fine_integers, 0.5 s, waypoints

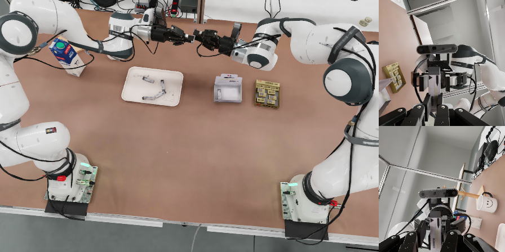R 575 15 304, 29 96 5, 26 -3 -97, 34. L 556 39 298, -14 -99 -1, -26 3 97, 13. Camera -210 -8 1085, 41 2 -91, 9 -100 2
57509,1520,30404,-15418,232,-4398,3439,55574,3876,29810,15478,-3147,957,1340

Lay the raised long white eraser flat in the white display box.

57677,1341,30590,-15410,259,-4477,3113,55575,3876,29810,15476,-3156,966,0
